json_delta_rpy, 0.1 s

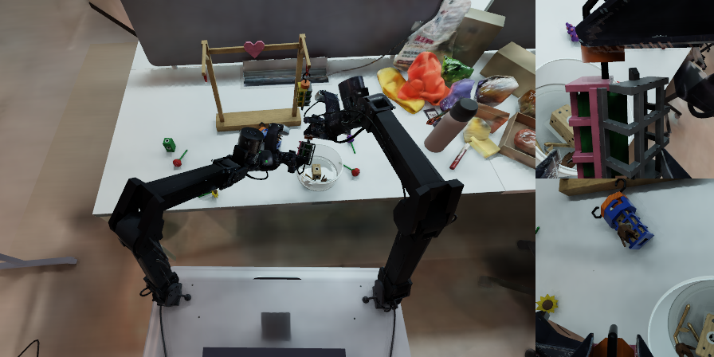R 426 -99 199, 28 57 -77, 16 -82 -55, 25. L 361 -63 168, 34 -85 -40, -58 -52 63, 61. Camera -95 13 865, 48 2 -87, 1 -100 -1

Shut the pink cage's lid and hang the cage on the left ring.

{"right": {"grip": 0.00}, "left": {"position": {"x": 0.6, "y": -0.6, "z": -1.5}, "grip": 0.69}}
